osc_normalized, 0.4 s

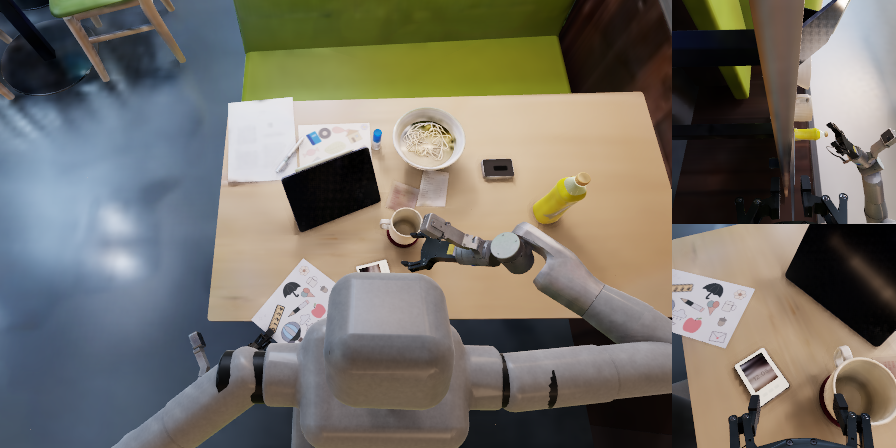R 309 -108 145, 24 70 -67, 95 -32 0, 70. L 117 256 -2, 75 -67 -1, 1 0 100, 20. Camera -23 58 1188, 36 2 -93, 1 -100 -2

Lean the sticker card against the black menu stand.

[0.000, 0.000, 0.000, 0.000, 0.000, 0.000, -1.00, 0.042, -0.029, 0.002, -0.003, 0.000, -0.041, 1.00]
